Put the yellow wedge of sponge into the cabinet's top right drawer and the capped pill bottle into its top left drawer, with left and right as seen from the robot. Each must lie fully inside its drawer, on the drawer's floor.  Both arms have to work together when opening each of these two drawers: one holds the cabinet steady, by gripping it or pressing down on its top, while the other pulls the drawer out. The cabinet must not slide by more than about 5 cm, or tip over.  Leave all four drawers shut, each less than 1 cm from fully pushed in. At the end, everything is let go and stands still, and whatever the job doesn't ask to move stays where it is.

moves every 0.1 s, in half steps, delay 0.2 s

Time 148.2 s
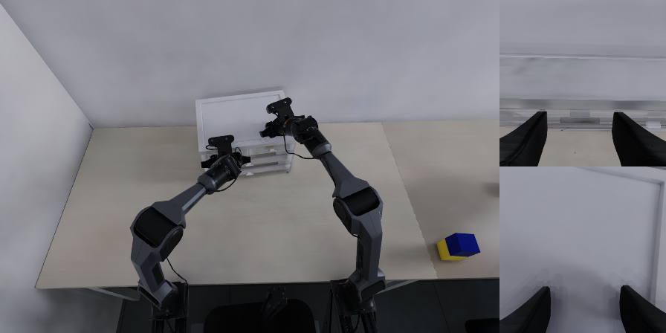C558 R527694417469570564591501542051 L482711390489576564599502514050

R499520494494500498500 L503492510
R499520494494500498500 L503492510
R499518494494500498500 L504492508
R499520494494500498500 L504492505
R499520494494500498500 L504492505
R499520494494500498500 L504494505
R499520494494500498500 L502494504
R499520494494500498500 L502494504
R499520494494500498500 L502494504
R499520494494500498500 L502494504
R499520494494500498500 L502496504
R499518494494500498500 L500496503
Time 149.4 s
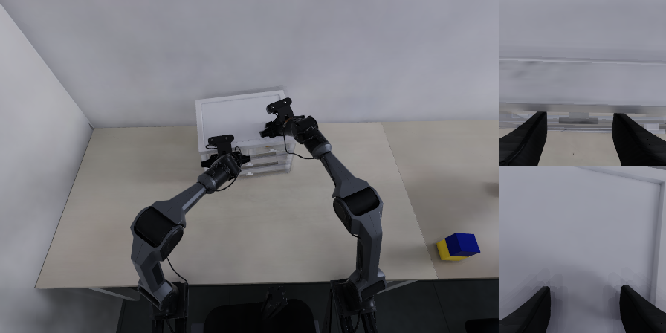C558 R526694417469570564591501542051 L482711391490576564599501515050

R499520494494500498500
R499520494494500498500
R502492484494500498500 L504496485
R503464472494500498500 L504492468
R506456469494500498500 L505494464
R515454451 L502496451
